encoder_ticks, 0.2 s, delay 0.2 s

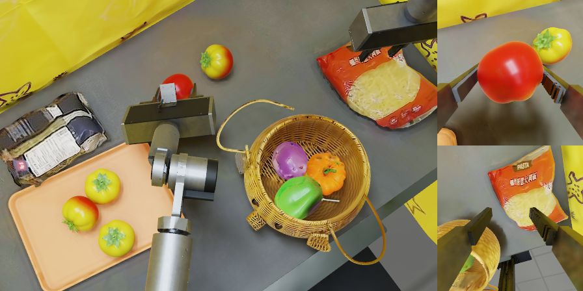R joints 148 -87 -84 -77 -3 131 17, 460 -332 182, 6 2 -100, -40 -91 -4, 49. L joints -127 -114 125 -42 0 42 -15, 651 -5 73, 55 -41 -73, -50 -86 11, 65. Camera 287 146 1116, 21 -14 -97, -57 -82 0
3728,1053,1088,1174,2015,3537,2238,49,602,753,3466,1573,2045,2520,1873,65

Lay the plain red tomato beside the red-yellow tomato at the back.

3728,1053,1088,1174,2015,3537,2238,50,603,752,3468,1586,2046,2507,1871,66
